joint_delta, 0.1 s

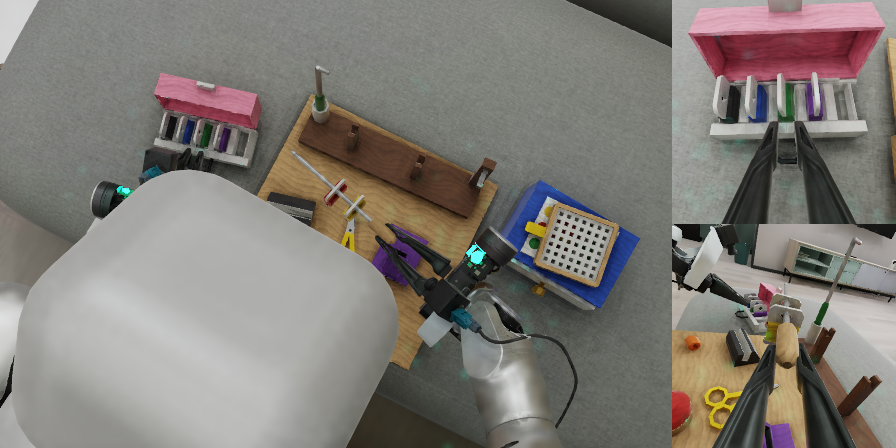R joints -38 -33 63 24 9 24 -46, 255 -43 117, 22 98 -1, 94 -21 28, 13. L joints 10 12 -6 -3 -20 20 8, 236 212 38, 84 19 -50, 25 -97 5, 13. Camera 114 -53 1007, 14 8 -99, 49 -87 0

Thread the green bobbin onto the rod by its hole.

R500500500500500500500487 L464496506549491492483501
